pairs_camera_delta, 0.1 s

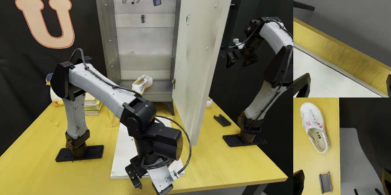R 512 -184 818, -2 53 85, 100 -7 7, 98. L 20 258 470, 15 87 47, -84 37 -40, 96. Camera 550, -1 -87 -49

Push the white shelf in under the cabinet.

R: position x=+0 y=+0 z=+0 rotation rx=+0.1 ry=+0.0 rz=+0.0 | L: position x=-20 y=+16 z=+16 rotation rx=+4.4 ry=+20.4 rz=+16.3 grip=+1
